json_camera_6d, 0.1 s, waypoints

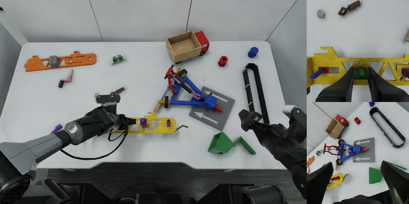R 285 58 610, -10 -37 92, 80 52 29, 90. L -129 74 799, 6 11 99, 100 -2 -6, 24. Camera 847, -2 -40 -92
{"right": {"position": [0.285, 0.058, 0.610], "rotation": [0.587, -0.770, -0.250, 0.804, 0.518, 0.292], "gripper": 0.090}, "left": {"position": [-0.129, 0.074, 0.799], "rotation": [-0.016, -0.994, 0.110, 0.998, -0.023, -0.058], "gripper": 0.024}}

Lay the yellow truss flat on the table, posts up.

{"right": {"position": [0.285, 0.057, 0.610], "rotation": [0.586, -0.772, -0.245, 0.804, 0.518, 0.290], "gripper": 0.090}, "left": {"position": [-0.099, 0.087, 0.798], "rotation": [0.059, -0.992, 0.111, 0.995, 0.050, -0.088], "gripper": 0.000}}
